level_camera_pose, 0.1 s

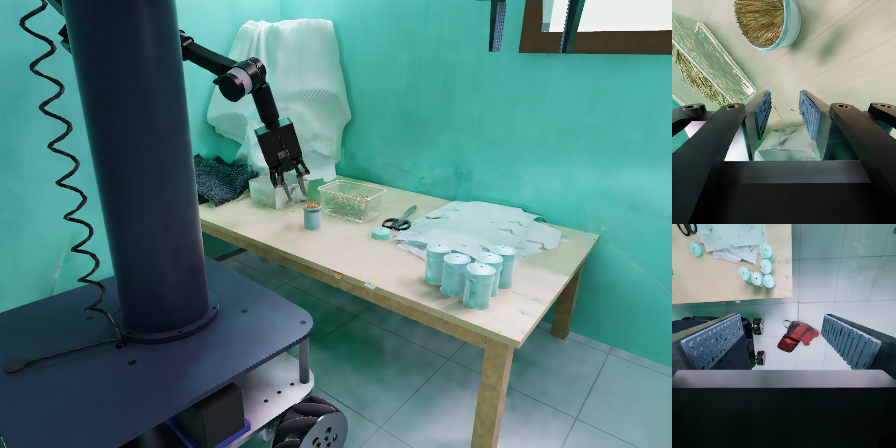R 252 8 641, 1 100 3, 73 1 -69, 84. L -109 375 1195, 22 93 30, -91 31 -27, 33. Camera 452, 0 36 93, 100 0 0
R563502410501600503573501431084 L473594549522593530409531473033

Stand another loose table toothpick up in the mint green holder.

R563502410501600504573502431084 L471596556513597520429523433036
